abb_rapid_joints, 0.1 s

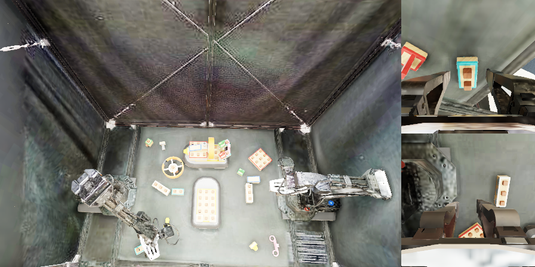R joints -2 -45 44 0 89 88, 1 -333 201, -1 0 -100, 0 100 0, 27. L joints -37 8 37 -23 54 -52, -234 285 32, -19 28 -94, -87 -49 2, 52. Camera -219 19 1228, 44 2 -90, 3 -100 0
T_ROB_R: MoveAbsJ [-1.6,-45.1,44.4,0.1,89.4,88.5], vmax, fine, tool0;
T_ROB_R: g_MoveTo 26.7;
T_ROB_L: MoveAbsJ [-36.9,7.6,36.6,-23.4,54.2,-52.2], vmax, fine, tool0;
T_ROB_L: g_MoveTo 52.3;

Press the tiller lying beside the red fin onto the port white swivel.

T_ROB_R: g_MoveTo 27.2;
T_ROB_L: MoveAbsJ [-37.2,9.5,37.0,-23.9,52.7,-51.6], vmax, fine, tool0;
T_ROB_L: g_MoveTo 53.0;
